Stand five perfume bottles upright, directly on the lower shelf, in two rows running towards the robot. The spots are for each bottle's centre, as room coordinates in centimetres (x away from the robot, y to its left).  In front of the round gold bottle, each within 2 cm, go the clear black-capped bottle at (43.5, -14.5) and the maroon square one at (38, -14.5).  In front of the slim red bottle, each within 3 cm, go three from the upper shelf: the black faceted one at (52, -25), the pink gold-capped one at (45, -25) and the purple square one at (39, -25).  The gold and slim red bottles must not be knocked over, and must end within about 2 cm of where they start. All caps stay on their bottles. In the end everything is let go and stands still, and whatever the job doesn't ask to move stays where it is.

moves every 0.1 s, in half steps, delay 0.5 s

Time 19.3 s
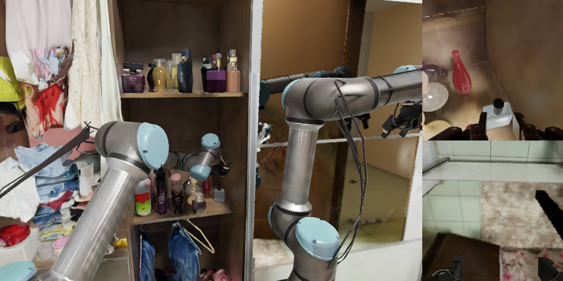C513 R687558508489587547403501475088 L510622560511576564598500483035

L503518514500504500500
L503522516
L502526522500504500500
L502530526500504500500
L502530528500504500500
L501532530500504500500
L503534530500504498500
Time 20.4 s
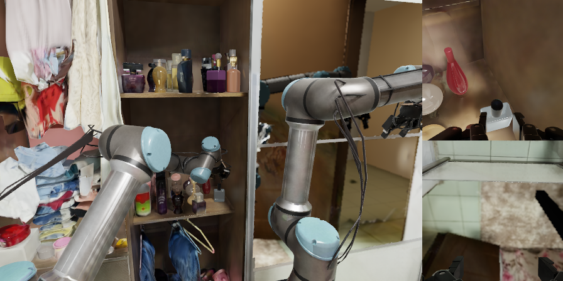C513 R687558508489587547403501475088 L511627563513577563598500480035

L502530526
L504530528
L502524522
L502526524
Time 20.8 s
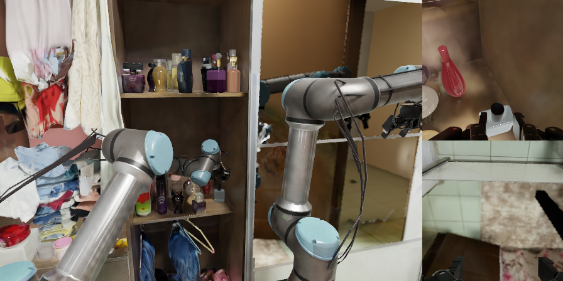C513 R687558508489587547403501475088 L512631566514577562598500478035

L504526524
L502524522
L502520520
L501514514
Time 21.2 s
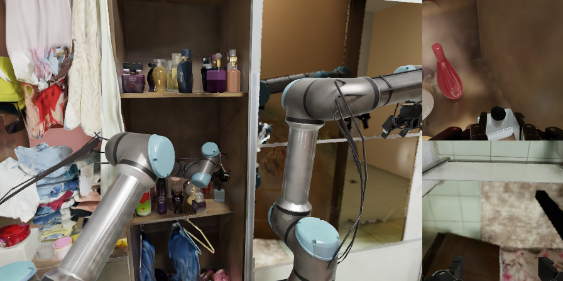C513 R687558508489587547403501475088 L512635569515577562597500477035

L499508510
L497504506500500500466
L497502506500500500466
L498502504500500500466
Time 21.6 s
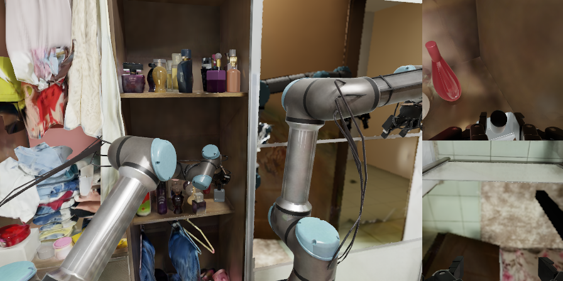C513 R687558508489587547403501475088 L513638572515577562597500477035

hold
L500500502500500500477
L500500500500500500480
L497490494500498500480
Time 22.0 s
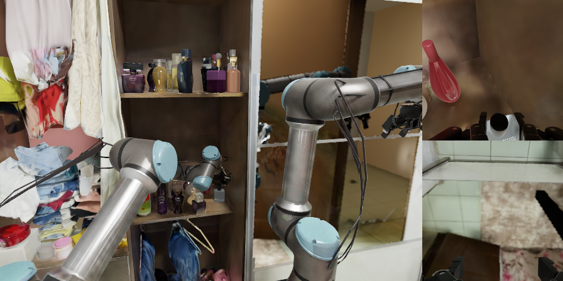C513 R687558508489587547403501475088 L513639573515577562597500477035

L493480487500496500480
L486468473500490500490
L479456460500486500490
L478448452502482500490
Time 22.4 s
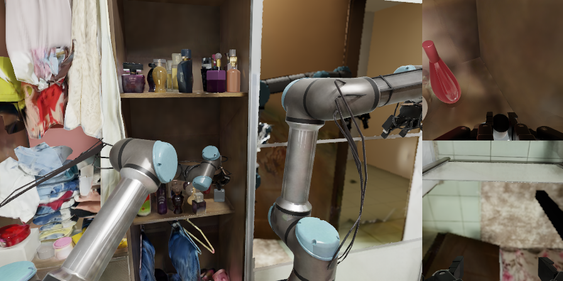C513 R687558508489587547403501475088 L513639574515577562597500477020

L476448448502482500490
L478454454502484500490
L481460460502486500490
L488468471502490500490
L494478481500494500490
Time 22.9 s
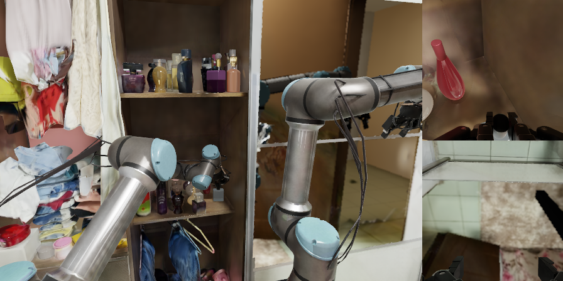C513 R687558508489587547403501475088 L511637571513577562598500480020

L497484490
L499488494
L500490496
L500492496
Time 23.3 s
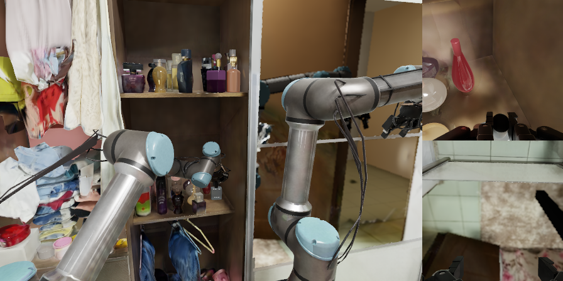C513 R687558508489587547403501475088 L508632566508577563599500487020

L502492498
L502496498
hold
hold
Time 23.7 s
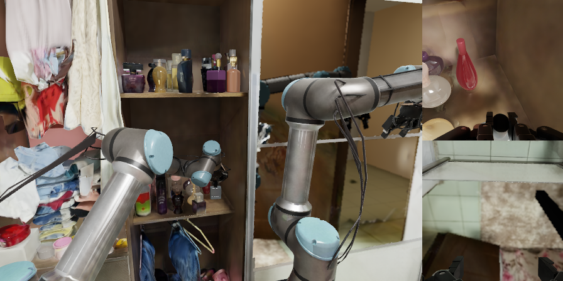C513 R687558508489587547403501475088 L508631564507577563599500489020

hold
hold
L469514491500488500490
L402540469500460500490
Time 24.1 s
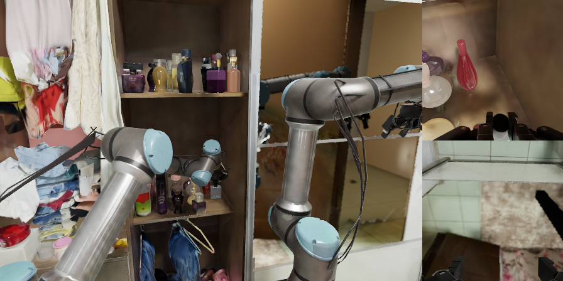C513 R687558508489587547403501475088 L508630564507577563599500489020

L336560444500434500490
L319562436502428500490
L352548447502442500490
L401530463502462500490
L444516479502478500490
L473508490500490500490
L486504495
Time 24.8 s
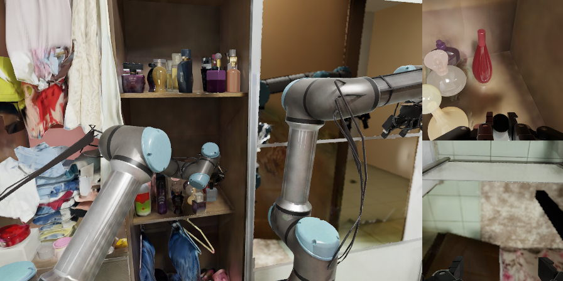C513 R687558508489587547403501475088 L499634561499577564600500502020

L492502499
L496500500
hold
hold
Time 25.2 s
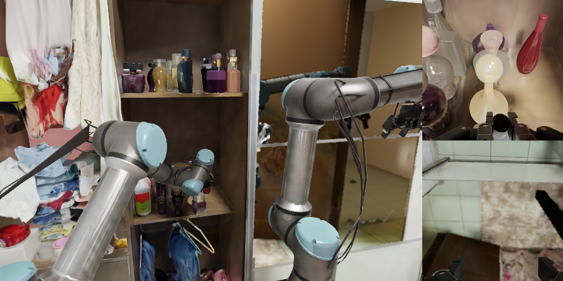C513 R687558508489587547403501475088 L485638555486577563598500521020

hold
hold
L502502500
hold
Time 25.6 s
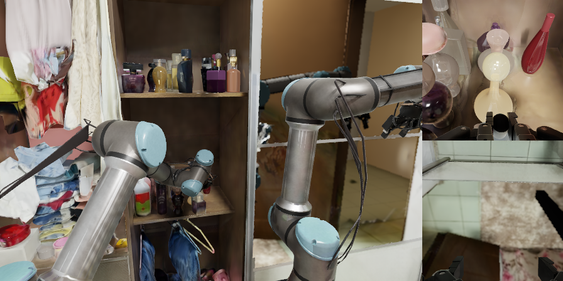C513 R687558508489587547403501475088 L483639555485577562597500523020

L502502502500500500514
L502502502500500500513
L502504502500500500513
L500504500500500500513
L501494490500500500510
L504480480
L505452462
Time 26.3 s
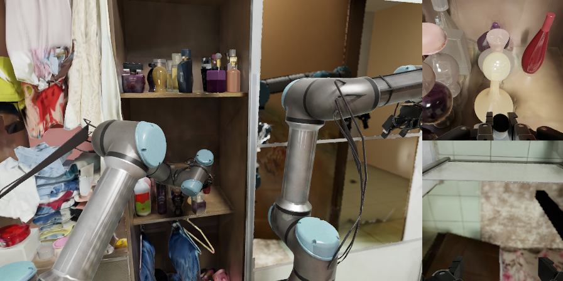C513 R687558508489587547403501475088 L483639555485577562597500523020

L509424447
L510400433
L509384422502500500500
L507368416506502501506
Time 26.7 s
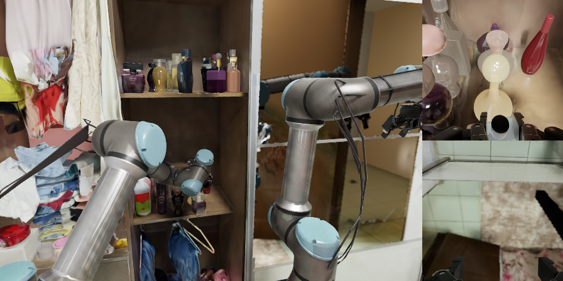C513 R687558508489587547403501475088 L483638555485577562597500523034

L504356410508504503506
L500346408510506503511
L498378428508504503511
L496374427508506503507
